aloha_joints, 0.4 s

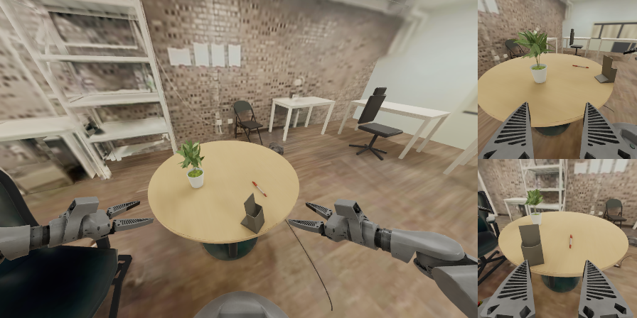R joints -89 -28 29 -133 19 -32 47, 434 -231 146, 68 57 -47, 64 -77 0, 119. L joints 86 41 -41 -100 -26 13 -65, 435 411 147, 67 -57 -47, -65 -76 0, 119. Base. Camera 49 27 657, 84 -1 -54, 0 -100 1
[1.497, 0.717, -0.716, -1.745, -0.462, 0.234, -1.140, 0.99, -1.559, -0.483, 0.513, -2.326, 0.329, -0.553, 0.829, 0.99, 0.000, 0.000, 0.000]

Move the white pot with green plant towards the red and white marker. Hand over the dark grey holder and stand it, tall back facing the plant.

[1.497, 0.717, -0.716, -1.745, -0.462, 0.234, -1.140, 0.99, -1.559, -0.483, 0.513, -2.326, 0.329, -0.553, 0.829, 0.99, 0.014, 0.014, -0.033]
